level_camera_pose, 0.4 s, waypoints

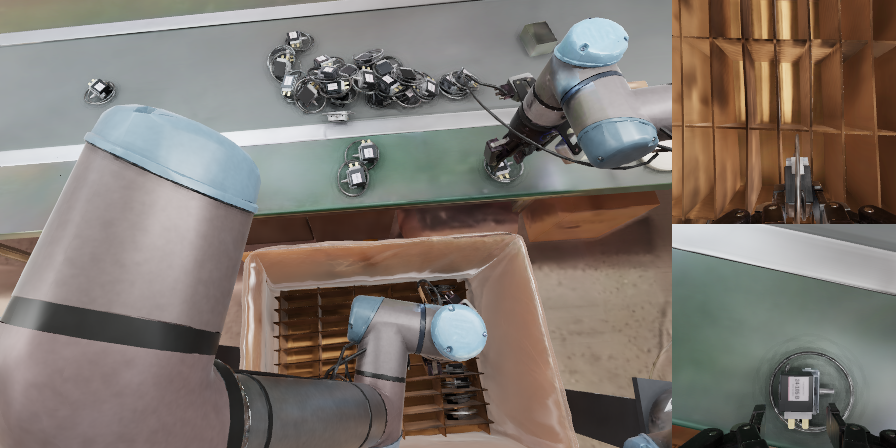R 327 681 401, 0 100 0, 97 0 26, 52. L 142 833 40, 0 100 0, -10 0 100, 24. Camera 737, -6 93 36, 100 6 0
R582670350500600500597500526052 L535708260500600500490500600024

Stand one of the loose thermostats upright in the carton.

R583675350500600500597500526052 L535714260500600500490500599000
